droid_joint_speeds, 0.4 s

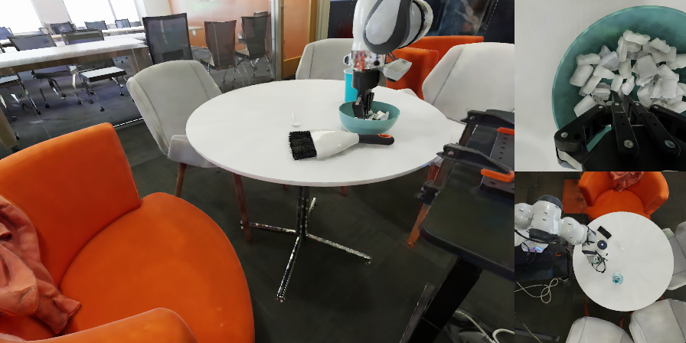R joints -20 39 1 -129 -12 163 -15, 465 -144 18, -10 0 -99, -11 99 1, 11. Camera 186 618 359, 59 -58 -56, -73 -68 -6

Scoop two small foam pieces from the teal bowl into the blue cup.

[-0.12, -0.49, 0.12, -0.16, 0.07, -0.29, -0.08, 1.00]
